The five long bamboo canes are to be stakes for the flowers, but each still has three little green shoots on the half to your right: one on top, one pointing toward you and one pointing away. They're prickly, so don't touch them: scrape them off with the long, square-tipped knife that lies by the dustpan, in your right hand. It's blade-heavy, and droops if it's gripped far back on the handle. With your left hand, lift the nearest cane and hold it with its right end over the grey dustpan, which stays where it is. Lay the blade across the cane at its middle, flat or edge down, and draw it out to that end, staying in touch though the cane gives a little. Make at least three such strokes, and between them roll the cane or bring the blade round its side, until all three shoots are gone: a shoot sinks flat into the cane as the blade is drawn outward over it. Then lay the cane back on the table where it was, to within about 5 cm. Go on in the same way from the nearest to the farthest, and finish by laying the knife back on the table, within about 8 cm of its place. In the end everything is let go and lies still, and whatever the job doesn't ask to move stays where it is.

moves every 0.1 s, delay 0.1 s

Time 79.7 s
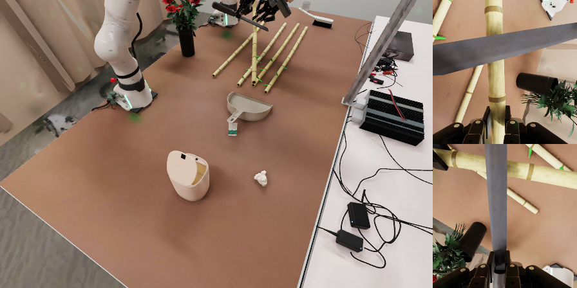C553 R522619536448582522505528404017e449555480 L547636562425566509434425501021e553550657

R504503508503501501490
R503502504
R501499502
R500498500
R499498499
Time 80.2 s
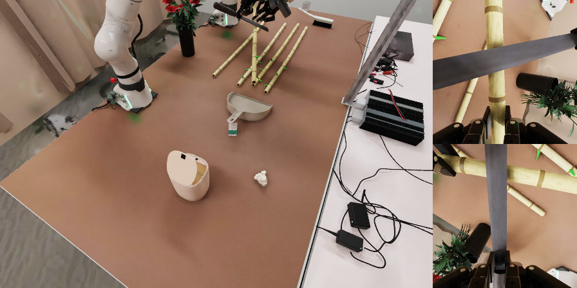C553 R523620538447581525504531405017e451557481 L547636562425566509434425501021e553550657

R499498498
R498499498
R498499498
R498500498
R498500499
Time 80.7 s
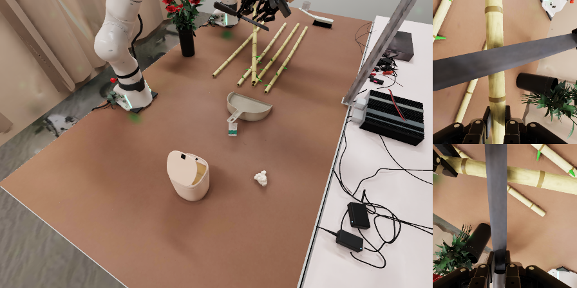C553 R523620538447581525503531405017e451557480 L547636562425566509434425501021e553550657

R497500499
R497500499
R497500499
R498500499
R498500499
R495504495498498500490
R493507492496496500490
R492510480495495500490
R492512467494495499490
R492512455493494498490
R491511446493494498490
R491509453494495498490
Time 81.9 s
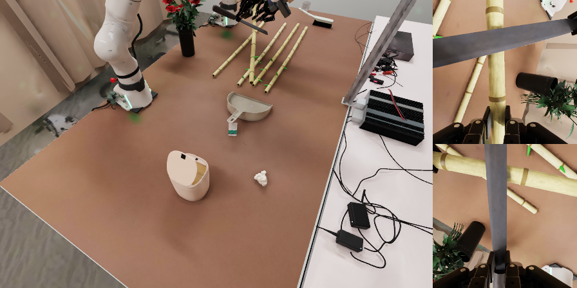C553 R521623530446582519506526404017e450555479 L546636562425566509434425501020e553550657

R490508452495495498490
R489509451494494497490
R491508458495494497490
R491509456494494497490
R492510453494494496490
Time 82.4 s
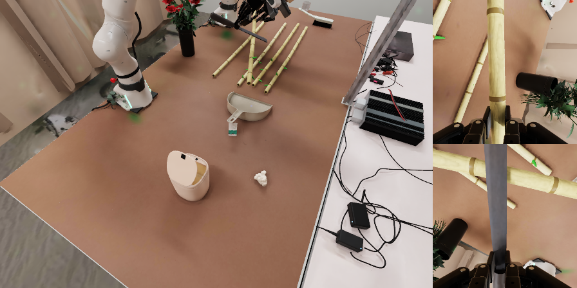C553 R518624515445582514508522403017e446551475 L547636562425566509434425501020e553550657

R494509459495494496490
R493510456495494496490
R492510452495494497490
R493509459496495497490
R492509456496495497490
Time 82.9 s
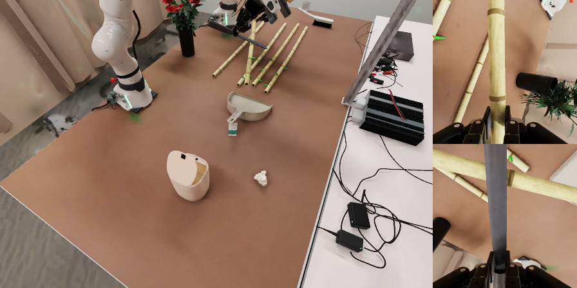C553 R516627502446584509511517402017e442548473 L547636562425566509434425501020e553550657

R492510452496495497490
R493508459497495497490
R492509456498495497490
R492509453498495497490
R493508459498495497490
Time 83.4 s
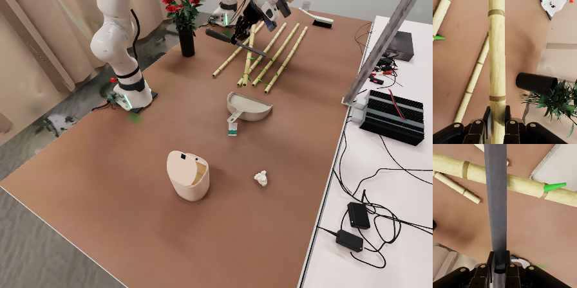C553 R514630488446584507512515402017e439545470 L547636562425566509434425501020e553550657

R492508456498496497490
R492509453498496497490
R493507459498495498490
R492508456498495498490
R491508453498495498490
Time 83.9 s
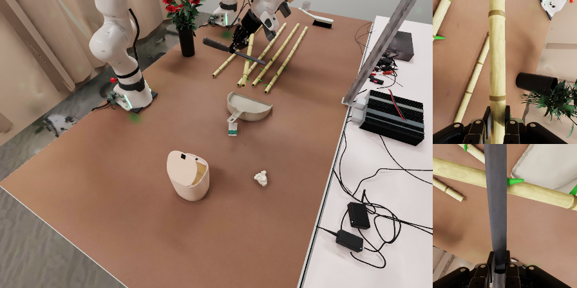C553 R512633475446584507511515402017e436543467 L547636562425566509434425501020e553550657

R493507459498495497490
R491508456498495498490
R491509454498495498490
R492507460498495498490
R491509457499495498490
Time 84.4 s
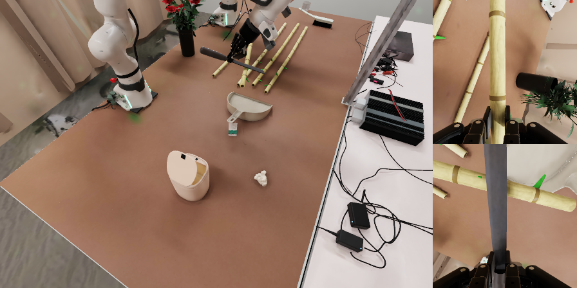C553 R509636461446584507511515402017e435543464 L547636562425566509434425501020e553550657

R490510454499495498490
R491508460498495498490
R490509457498495498490
R489509455498495498490
R490507461498495498490
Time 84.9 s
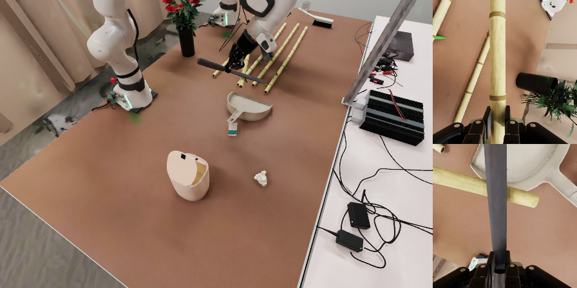C553 R506640448447584507511515402017e434542461 L547636562425566509434425501020e553550657

R489508458498495498490
R489509455498494498490
R490507461498494498490
R490508457498494499490
R490508454498494499490
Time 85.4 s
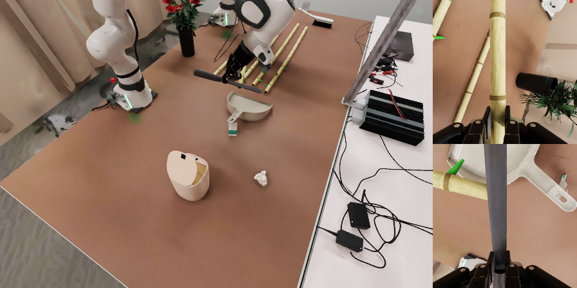C553 R503644436447585507511515402017e433542458 L547636562425566509434425501020e553550657

R491508454498494499490
R501500460499495499490 L500501500499501494490
R511492467499496499490 L500502500497501488490
R523482483499496499490 L500503500496502481490
R533474495500496499490 L499504502495502477490
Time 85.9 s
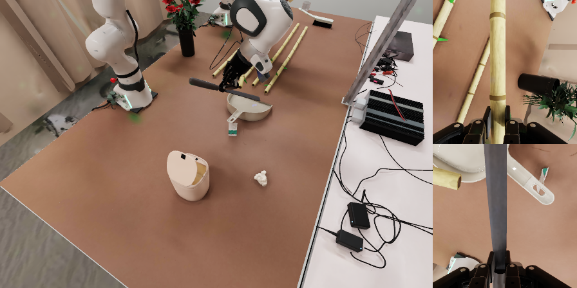C553 R502643425449586508510515402017e433543455 L548636560429570508430429503020e551548658

R535473503500496500490 L498503505496502478490
R537473512501497500490 L498503508496502477490
R538474519 L500505509496501477490
R536478520501499500490 L502506508497501479490
R533481526 L502506508496501478490
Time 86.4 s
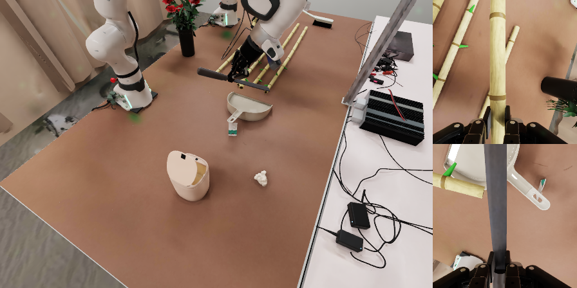C553 R511633430450586508512516402017e436545456 L547636560449586505415449508020e542542663

R531484531501501500490 L503505507496502477490
R526487530 L502505507496501479490
R522491535 L501503507496501479490
R519494538500500500490 L502503507495502478490
R516496537 L503502506495502479490
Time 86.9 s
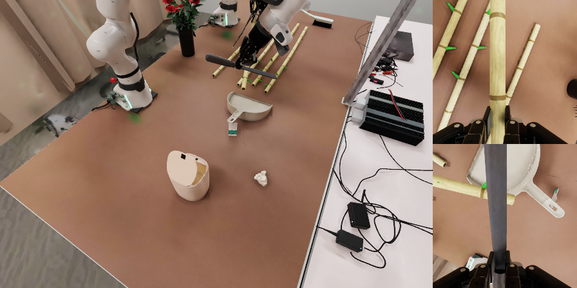C553 R518628443451586510511517402017e440547458 L547638560471596501405471511020e535537669

R514497540501500500490 L503502506495502478490
R513496541 L503501506495502477490
R511496538 L503501506495501479490
R511496539500501500490 L502500505495502479490
R512495541 L503499505495502478490
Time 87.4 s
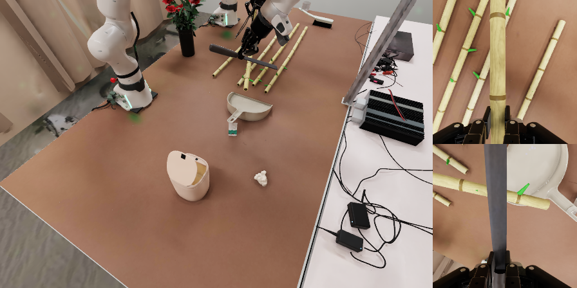C553 R521627458451586511510518402017e441547461 L547639560492600497401493514020e529534674

R511495538500501499490 L503499505495502480490
R512495540 L501498504494502480490
R512495542501500499490 L502498504494502479490
R512496539 L502498504494502480490
R513496541501501499490 L500498504494503480490
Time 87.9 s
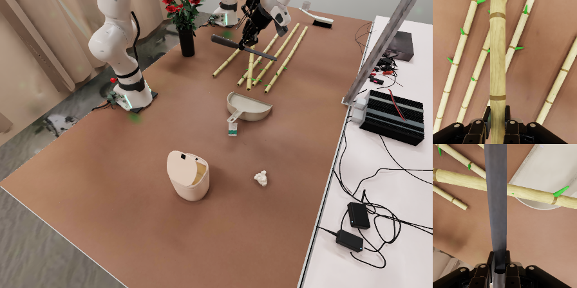C553 R522625476451586513508519402017e441547465 L548640561519598492403520515020e524533677

R514497542 L500497503494503479490
R514497539 L500496503494503480490
R516498541500501498490 L499496502494503480490
R516499544 L499496502493504480490
R517500541 L499496501494504481490
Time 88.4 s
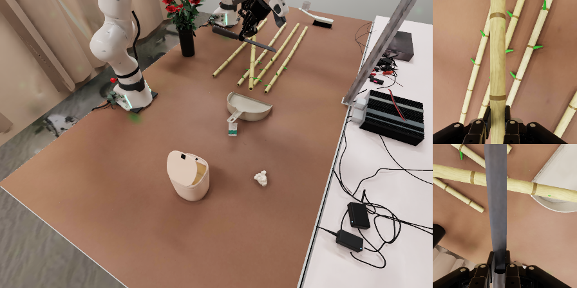C553 R523623491452586514507520402017e442548469 L549640561542590487411544515020e522532679

R517500543501500498490 L498496502494504481490
R518500545 L499495502494503480490
R518500541502501498490 L499495502495503481490
R518501543 L498495502496503483490
R517503545 L498496501496503485490
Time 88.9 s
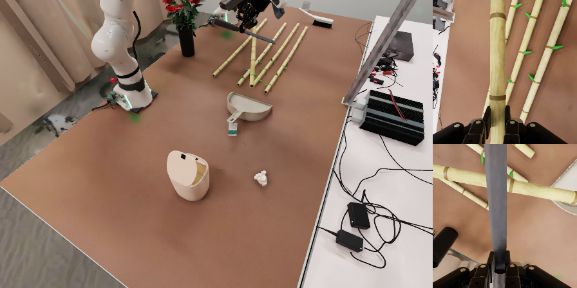C553 R525622507452587515506521402017e444550473 L549640561561577481424563513020e520532679

R516504543 L499498500497502487490
R515507545 L499499500498502491490
R514509547 L498500498499502495490
R514509544 L498501497499502497490
R513510542 L499500497499502497490
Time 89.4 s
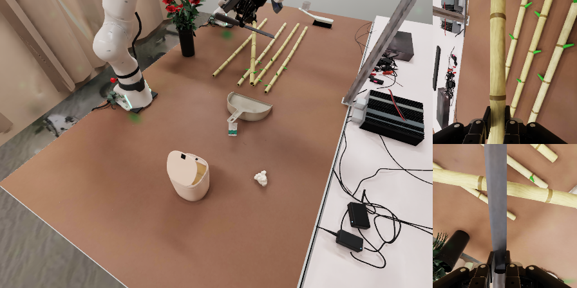C553 R525623521453587515506521402017e447552477 L549639562567571479430570512020e519532679

R512510538 L499500497499502497490
R512509534 L498501498
R511508529 L498502499
R511507524
R511506521
